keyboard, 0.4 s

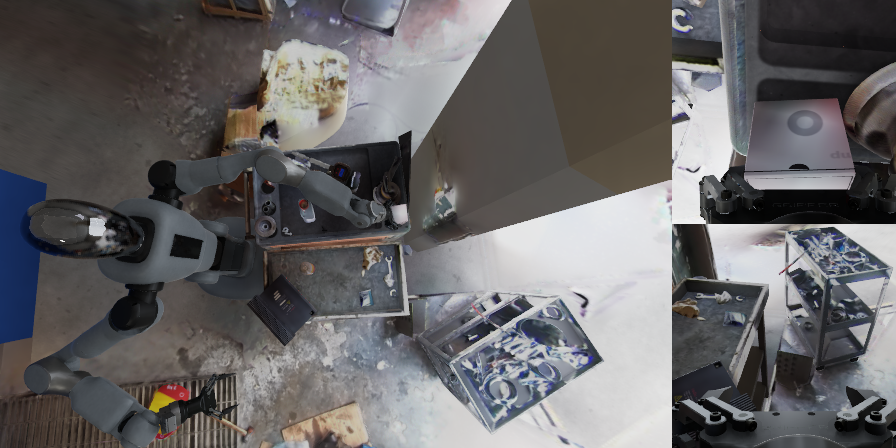R -364 1132 -405, 79 58 17, 21 0 -98, 102. L 267 1235 258, 60 79 13, -19 -1 98, 84. Camera 1305, 0 98 18, 100 0 0

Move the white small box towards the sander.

L> z17
